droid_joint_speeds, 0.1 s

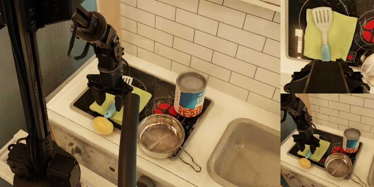R joints 16 9 42 1 38 4, 233 64 50, 0 0 -100, 20 -98 0, 32. Camera -148 -269 601, 57 39 -73, 56 -83 0

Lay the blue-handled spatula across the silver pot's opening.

[-0.01, 0.10, 0.05, 0.00, -0.15, -0.01, 0.37]
